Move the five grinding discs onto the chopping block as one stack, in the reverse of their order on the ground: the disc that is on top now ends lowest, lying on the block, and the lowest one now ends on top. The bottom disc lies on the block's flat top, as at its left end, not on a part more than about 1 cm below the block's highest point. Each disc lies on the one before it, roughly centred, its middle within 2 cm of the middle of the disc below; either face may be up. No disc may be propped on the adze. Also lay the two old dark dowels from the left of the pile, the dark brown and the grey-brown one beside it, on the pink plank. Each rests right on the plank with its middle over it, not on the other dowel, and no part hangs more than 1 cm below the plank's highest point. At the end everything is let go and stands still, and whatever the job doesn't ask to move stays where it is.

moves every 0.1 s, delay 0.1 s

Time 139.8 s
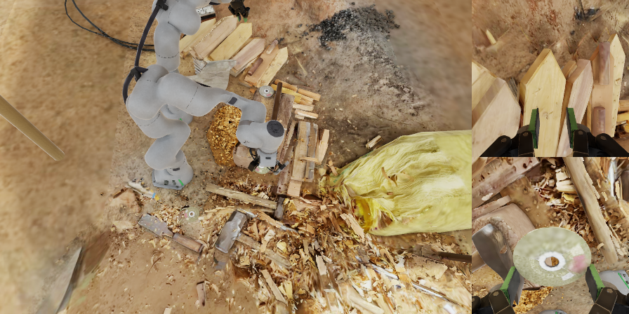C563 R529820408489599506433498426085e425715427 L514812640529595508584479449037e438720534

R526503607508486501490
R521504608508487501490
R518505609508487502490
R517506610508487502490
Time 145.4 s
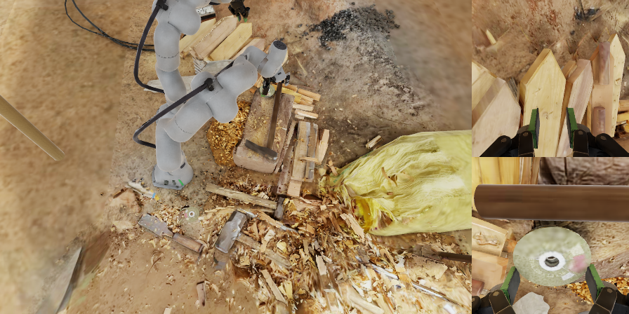C563 R542843532487599503485501401085e480740439 L514812640529595508584479449037e438720534

R498498500
R498498500
R497498500
R497498500
R497498500
R498498500
R497500499
R496502499
R496502499
R496503499
R497502499500500501514
R497501499
R497501499
R497500499
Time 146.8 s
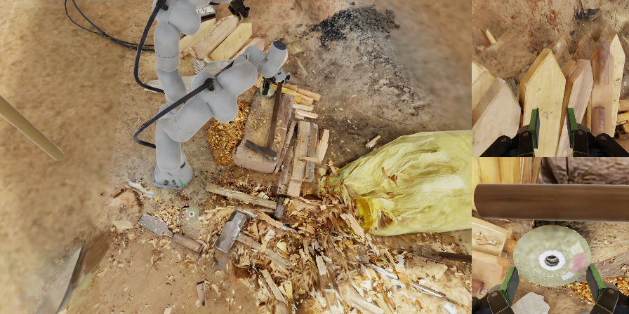C563 R541843532486599503485501401087e481740439 L514812640529595508584479449037e438720534

R497500499
R497500499
R497500499
R497500499
R497500499
R497500499
R494499499
R491498500
R491490498
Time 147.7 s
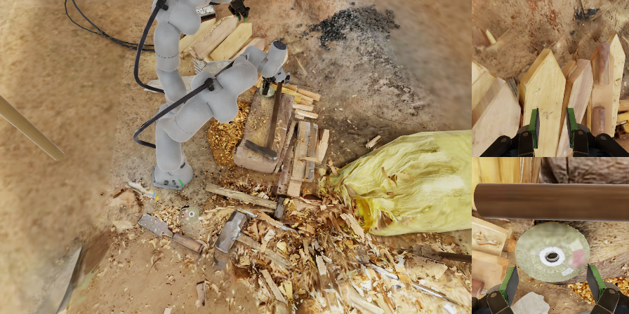C563 R541843532486599503485501401088e480740439 L514812640529595508584479449037e438720534

R491481495
R491468490
R490456485499502500500
R489446473499504500500
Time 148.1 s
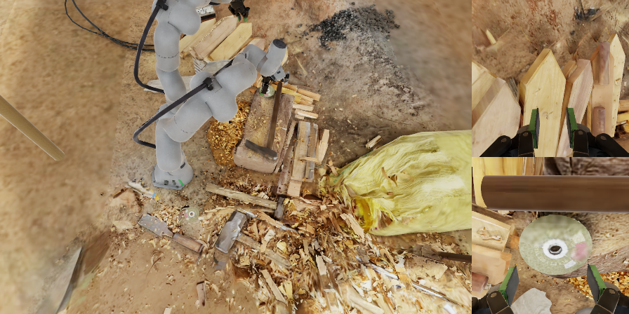C563 R540840533486599505484502401088e479738439 L514812640529595508584479449037e438720534

R488441462499506500500
R487450441499508500500
R486461423499509501500
R486478407498509501500
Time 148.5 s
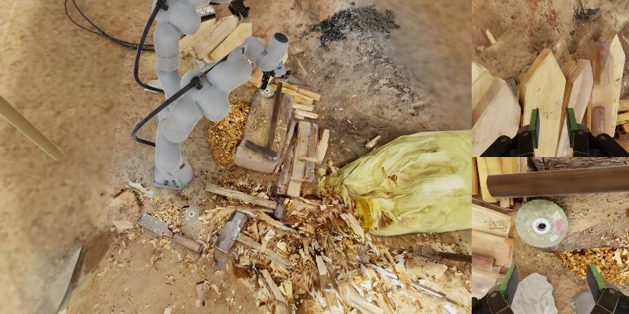C563 R539824526485599507477504403088e470730434 L514812640529595508584479449037e438720534

R485490397498510500500
R484497394498511500500
R484500395498511499500
R487500396498512497500
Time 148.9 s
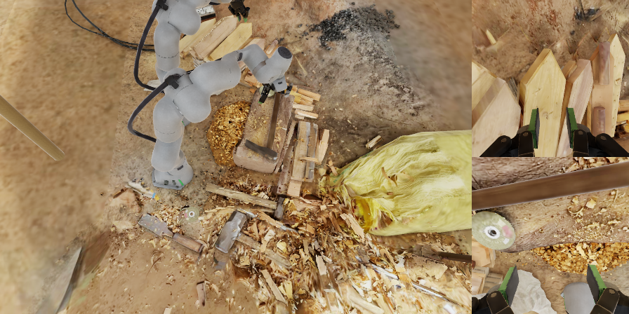C563 R537820499481598510466503406088e455720427 L514812640529595508584479449037e438720534

R488499398498512497500
R488498400499512497500
R488497402499512497500
R486498403500512498500
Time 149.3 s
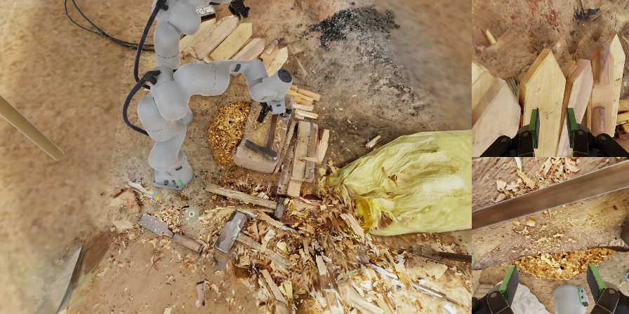C563 R535821469482598512454502411088e439716427 L514812640529595508584479449037e438720534

R484498405500511499500
R480499407500511499500
R475499409500511500500
R468501412501511500500
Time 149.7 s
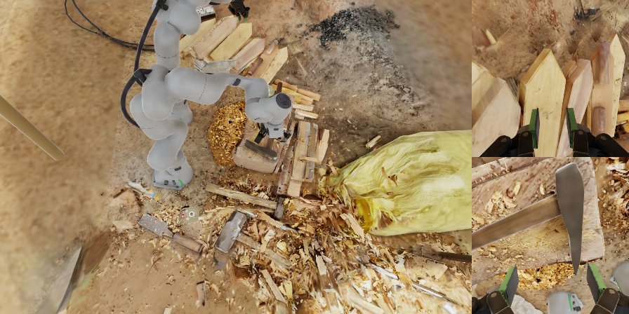C563 R533821440484598514443502418088e431715426 L514812640529595508584479449037e438720534

R463503414501511500500
R456505417501511501500
R450507420500511501500
R443510424500511501500
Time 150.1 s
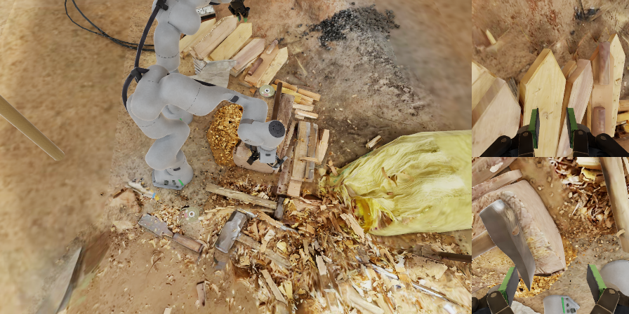C563 R524824414485597518432504427088e425715426 L514812640529595508584479449037e438720534

R437512427499510501500
R431515431498510501500
R427517435497510501500
R423519441497510501500
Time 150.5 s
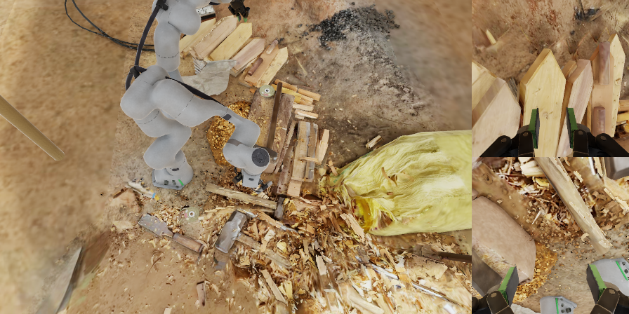C563 R508829392486596523422504437088e420715427 L514812640529595508584479449037e438720534

R421521445497509500500
R420522449497509500500
R419522451497510500500
R419524452497510500500
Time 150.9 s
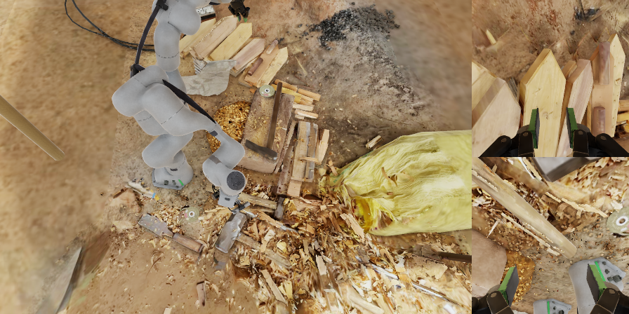C563 R486836375487596526415503448088e416716429 L514812640529595508584479449037e438720534

R420525453497510500500
R423534461497509500500
R427544469498509501500
R439555484499508502500
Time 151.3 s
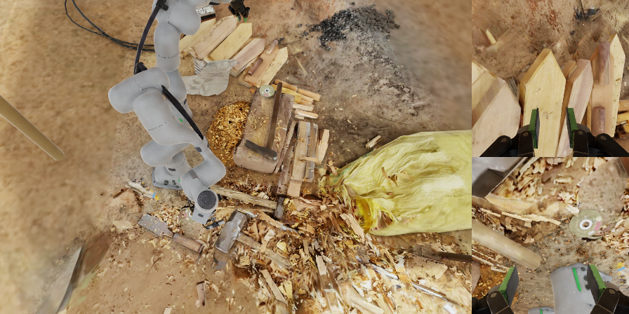C563 R463844362491596526409502459088e415716429 L514812640529595508584479449037e438720534

R449563496500508502500
R462564505500504503500
R470561510500502503500
R476553511
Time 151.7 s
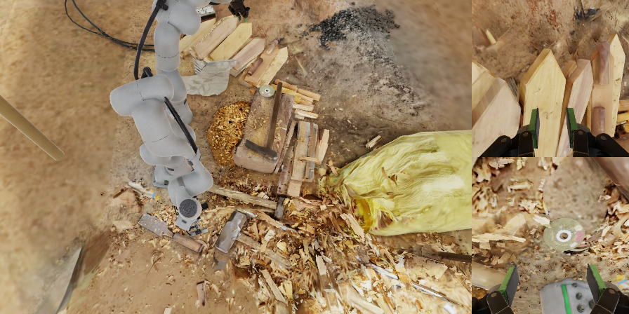C563 R450861361494596526405502470088e419715421 L514812640529595508584479449037e438720534

R480545510500497502500
R483532506500497501500
R487522503500497501500
R490513501
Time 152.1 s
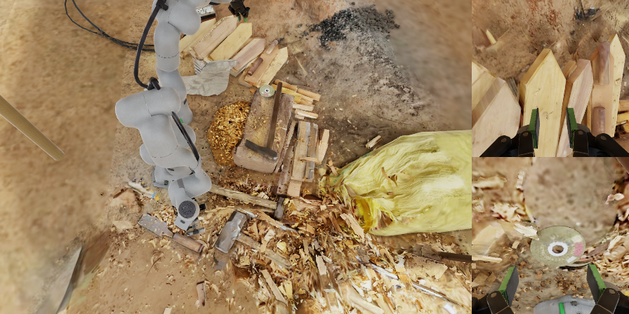C563 R446874364492596527404500471088e425715410 L514812640529595508584479449037e438720534

R492508500500497500500
R493505500499497500500
R494504499499497499500
R494503499
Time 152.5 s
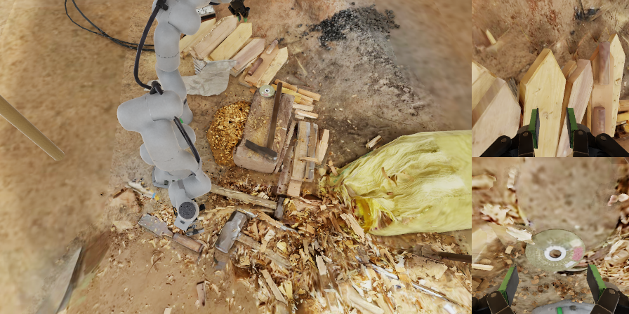C563 R445876365491596527404500470088e427715406 L514812640529595508584479449037e438720534

R494503500
R494503501
R494503501
R494503501
R494503501
R494503500
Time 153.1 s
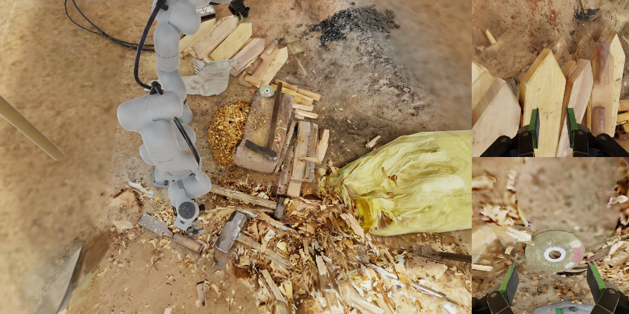C563 R445876364492596527405500470088e427715406 L514812640529595508584479449037e438720534

R494502500
R496501500
R497501500
R497500500
